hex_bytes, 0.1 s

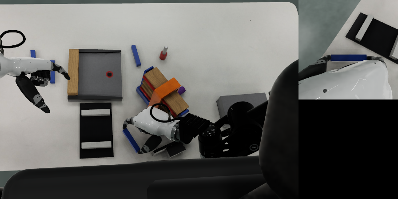R 76 845 243, -53 78 -34, -56 -2 83, 73, tips -35 96 226, -26 185 201, -40 120 159, -60 125 150, -80 130 142. L -125 702 306, 71 57 -41, 32 25 91, 93, tips 34 83 226, 22 197 199, 41 123 159, 61 128 151, 82 134 144. Camera 879, 13 91 40, 99 -14 0

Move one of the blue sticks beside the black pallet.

7DE8038207EF8157FCB3A800800800800800800800800800800800800800800800800800800800800800000800800800800800800800800800800800800800800800
